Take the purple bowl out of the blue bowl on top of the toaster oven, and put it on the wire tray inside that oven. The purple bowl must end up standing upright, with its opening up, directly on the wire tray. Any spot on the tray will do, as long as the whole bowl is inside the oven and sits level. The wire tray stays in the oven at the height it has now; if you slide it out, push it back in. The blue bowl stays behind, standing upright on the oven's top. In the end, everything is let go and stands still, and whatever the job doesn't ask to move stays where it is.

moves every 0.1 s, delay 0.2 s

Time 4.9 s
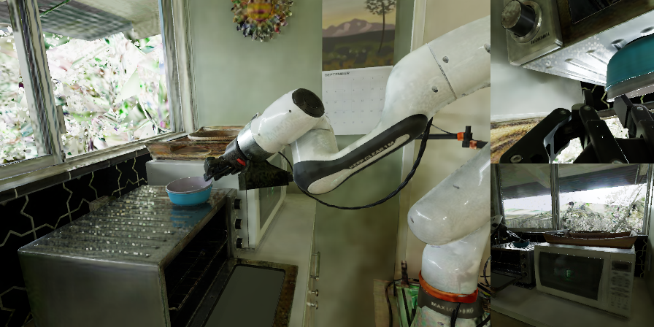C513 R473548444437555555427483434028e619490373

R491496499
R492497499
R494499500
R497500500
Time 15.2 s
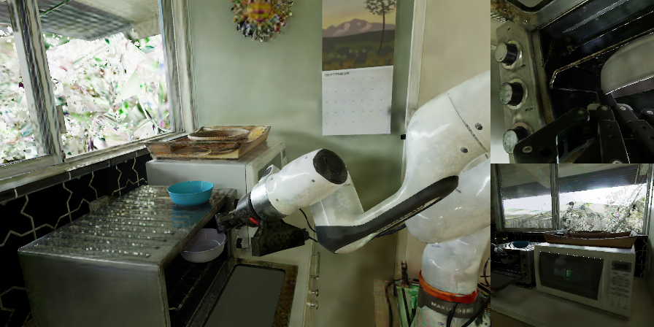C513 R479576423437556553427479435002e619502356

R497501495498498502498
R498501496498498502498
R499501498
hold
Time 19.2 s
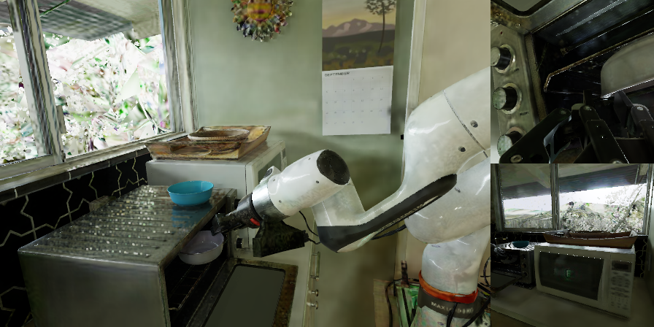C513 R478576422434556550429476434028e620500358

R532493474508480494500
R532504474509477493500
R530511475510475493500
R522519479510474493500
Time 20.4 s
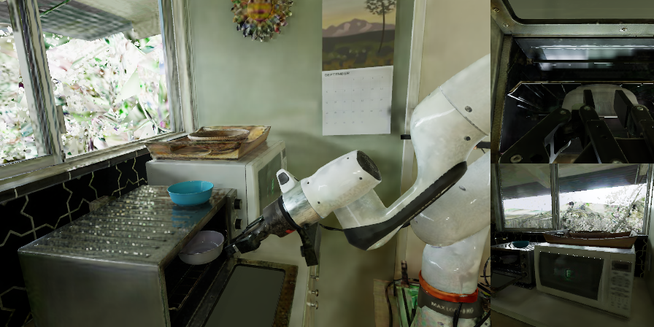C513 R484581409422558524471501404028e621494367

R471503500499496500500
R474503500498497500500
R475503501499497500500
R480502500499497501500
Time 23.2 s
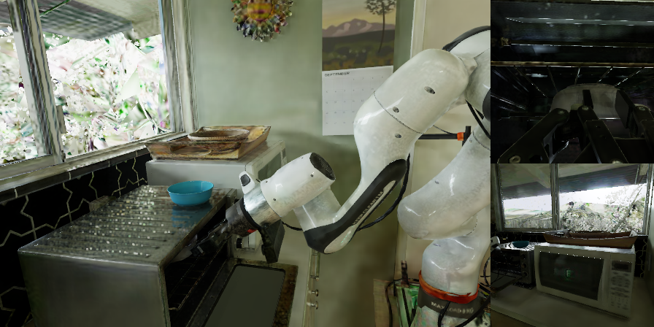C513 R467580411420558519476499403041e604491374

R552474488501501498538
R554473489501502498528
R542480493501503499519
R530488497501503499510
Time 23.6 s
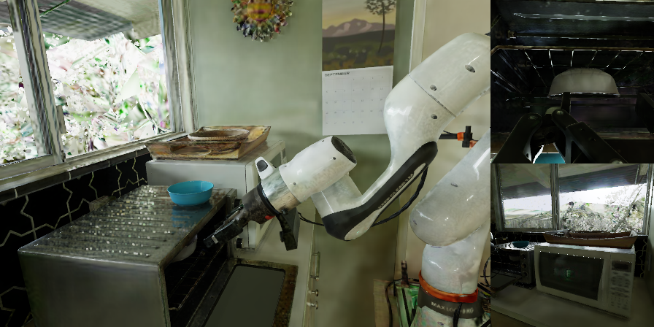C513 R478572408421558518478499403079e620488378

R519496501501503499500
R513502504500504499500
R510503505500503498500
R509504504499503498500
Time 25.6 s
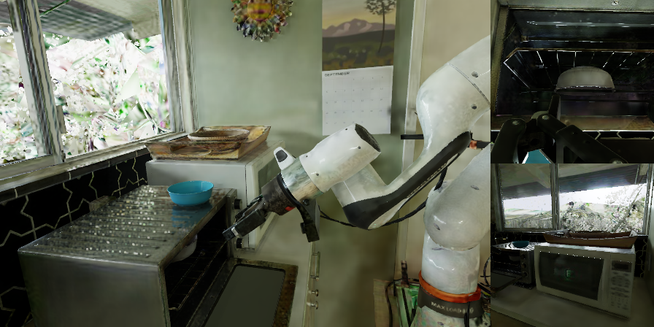C513 R486569407422559520475500403088e634489382

hold
hold
hold
hold
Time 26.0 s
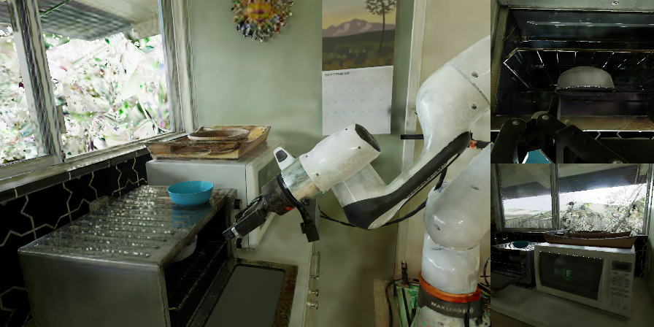C513 R486569407422559520475500403088e634489382

done
